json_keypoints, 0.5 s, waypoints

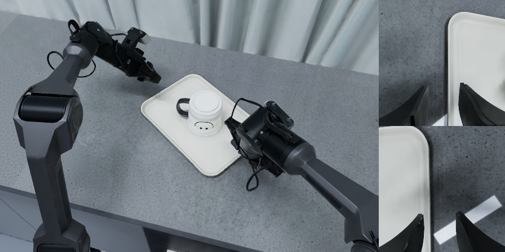R 312 -38 66, 37 -1 -93, -54 -82 -21, 29. L 484 266 66, 37 -49 -79, -50 -82 27, 29. Camera -114 -4 720, 57 16 -81, 27 -96 0
{"right": {"points": [266.8, -36.8, 177.5, 324.7, -17.9, 71.2, 298.5, -57.9, 61.1]}, "left": {"points": [439.1, 325.4, 160.3, 471.3, 246.2, 72.6, 496.1, 286.5, 59.1]}}

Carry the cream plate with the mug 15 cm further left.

{"right": {"points": [257.5, -44.7, 195.8, 317.2, -25.3, 90.5, 290.4, -66.0, 79.6]}, "left": {"points": [435.9, 329.9, 177.3, 469.4, 250.8, 89.9, 495.1, 291.4, 77.1]}}
